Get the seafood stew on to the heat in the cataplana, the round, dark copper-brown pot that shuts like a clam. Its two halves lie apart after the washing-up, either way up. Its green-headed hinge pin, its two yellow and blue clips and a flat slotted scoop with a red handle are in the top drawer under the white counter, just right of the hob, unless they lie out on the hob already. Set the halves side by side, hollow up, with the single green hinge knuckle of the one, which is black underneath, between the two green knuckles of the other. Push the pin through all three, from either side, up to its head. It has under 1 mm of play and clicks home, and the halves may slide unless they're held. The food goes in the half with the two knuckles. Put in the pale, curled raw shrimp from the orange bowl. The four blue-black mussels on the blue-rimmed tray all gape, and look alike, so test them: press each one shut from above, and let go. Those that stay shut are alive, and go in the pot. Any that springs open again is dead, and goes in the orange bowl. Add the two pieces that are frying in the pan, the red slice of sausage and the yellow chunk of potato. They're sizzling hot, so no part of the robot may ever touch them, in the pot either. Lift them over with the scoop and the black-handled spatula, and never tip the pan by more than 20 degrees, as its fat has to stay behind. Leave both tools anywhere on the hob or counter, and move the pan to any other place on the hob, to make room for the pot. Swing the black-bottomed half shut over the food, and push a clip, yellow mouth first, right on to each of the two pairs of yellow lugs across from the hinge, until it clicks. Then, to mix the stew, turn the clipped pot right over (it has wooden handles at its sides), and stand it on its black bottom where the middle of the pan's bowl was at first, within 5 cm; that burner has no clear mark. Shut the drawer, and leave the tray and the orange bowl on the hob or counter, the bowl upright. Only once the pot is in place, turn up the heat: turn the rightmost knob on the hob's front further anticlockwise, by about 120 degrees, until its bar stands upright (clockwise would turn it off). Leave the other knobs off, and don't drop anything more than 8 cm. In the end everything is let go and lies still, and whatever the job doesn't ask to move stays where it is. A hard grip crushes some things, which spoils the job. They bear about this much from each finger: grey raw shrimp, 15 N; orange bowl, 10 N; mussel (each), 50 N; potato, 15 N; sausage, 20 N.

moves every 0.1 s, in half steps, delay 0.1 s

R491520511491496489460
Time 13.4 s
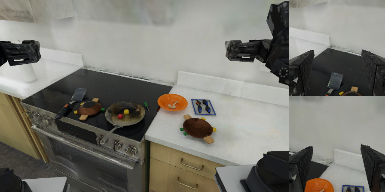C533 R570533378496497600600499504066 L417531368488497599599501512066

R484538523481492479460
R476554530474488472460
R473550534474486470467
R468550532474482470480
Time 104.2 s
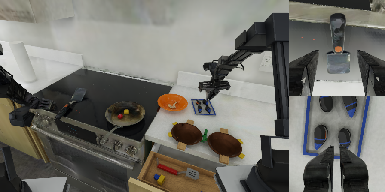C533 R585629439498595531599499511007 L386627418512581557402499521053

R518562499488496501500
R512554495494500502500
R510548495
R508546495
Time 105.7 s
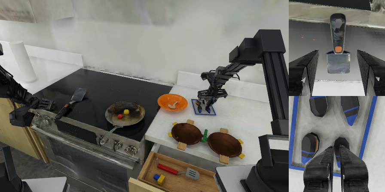C533 R587641441497596528599499514007 L386627418512581557402500521053

R507486482494502502500
R505476482494502502500
R507466488
R508460495
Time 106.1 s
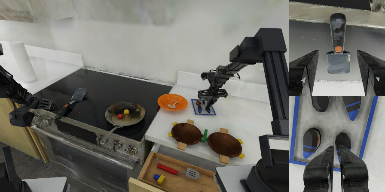C533 R586639440496597526599500514007 L386627418512581557402500521053

R508460495
R510476525
R512490555
R512502553
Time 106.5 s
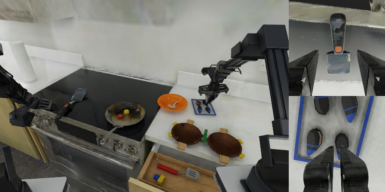C533 R587633445496596527599500514007 L386627418512581557402500521053

R510516553
R511518563
R510518551
R506524523
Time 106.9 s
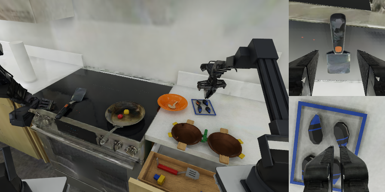C533 R588635456497596526599500514007 L386627418512581557402500521053

R508534507
R506540498
R504544496
R504544496
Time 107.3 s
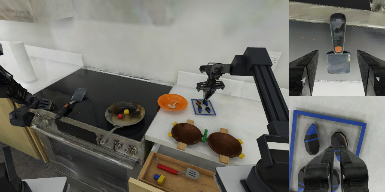C533 R589640456497596526599500514007 L386627418512581557402500521053

R504544496
R504534494
R503526492
R503526488
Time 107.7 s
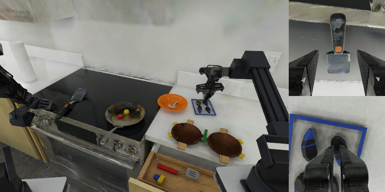C533 R589641458497596528599499514007 L386627418512581557402500521053

R503526486
R503528486
R503526486
R503526486
R501524490
R501504488
R503486484
R503474488
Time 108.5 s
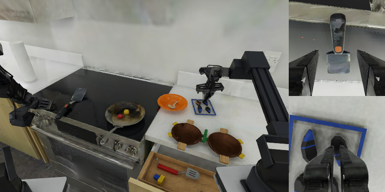C533 R589641457497596527599499513007 L386627418512581557402500521053

R503464490
R504454496
R506446502
R504452506
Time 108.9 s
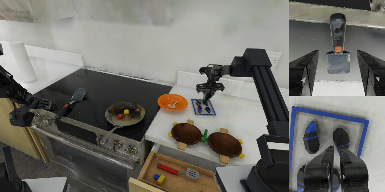C533 R588638455496597524599500513007 L386627418512581557402500521053

R504464506
R504474504
R506476504
R504476506
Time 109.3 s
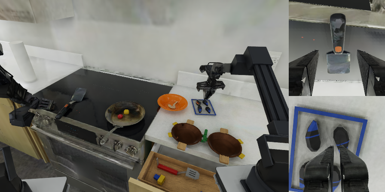C533 R588637455496597524599500513007 L386627418512581557402500521053

R504476506
R504478504
R502488502
R502494502
